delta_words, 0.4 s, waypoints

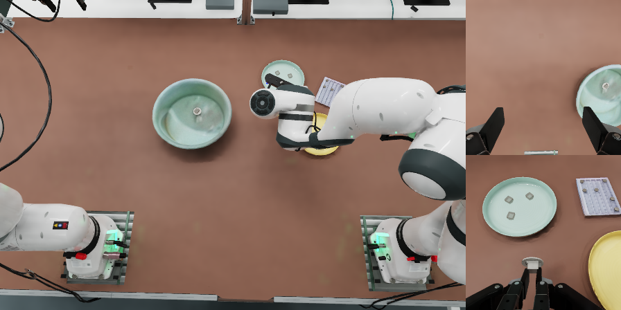R 159 960 535, 25 86 44, 87 0 -49, 14. L -480 621 671, 5 100 3, 100 -5 0, 89. Camera 1038, -1 94 33, 100 1 0

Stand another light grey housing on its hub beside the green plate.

R left 18 down 33 away 18 tipaway 17 ccw 7 tipright 8 close 10
